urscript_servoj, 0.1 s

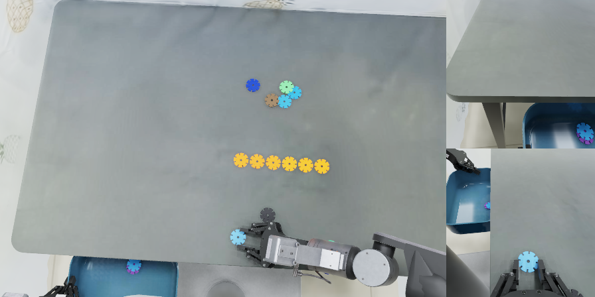R joints 12 68 -79 -117 20 -5 8, 173 -35 13, 16 82 -55, 98 -17 4, 26. L joints 73 6 -19 -102 -18 -16 -23, 71 340 -61, 74 -6 -67, -1 -100 7, 3. Camera 147 6 854, 25 2 -97, 4 -100 -1
servoj([0.2179, 1.1931, -1.3793, -2.0406, 0.3473, -0.0857, 0.1387]) # right
rq_move(162) # right
servoj([1.2794, 0.0991, -0.3370, -1.7785, -0.3115, -0.2775, -0.4060]) # left
rq_move(246) # left

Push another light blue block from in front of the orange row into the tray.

servoj([0.2075, 1.0954, -1.3891, -2.0579, 0.3379, 0.0135, 0.0836]) # right
rq_move(255) # left
